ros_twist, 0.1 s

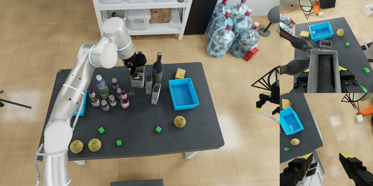R 428 -635 406, 0 0 -100, -34 -94 0, 69. L 743 -31 310, -5 -34 -94, -98 18 -2, 39. Camera 95 -17 1204, 50 -2 -87, -4 -100 0

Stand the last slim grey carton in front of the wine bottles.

right_twist: {linear: {x: 0.000, y: 0.000, z: 0.000}, angular: {x: 0.00, y: 0.00, z: 0.00}}
right_gripper: {position: 0.070}
left_twist: {linear: {x: 0.021, y: -0.013, z: -0.274}, angular: {x: 0.00, y: 0.00, z: 0.00}}
left_gripper: {position: 0.032}
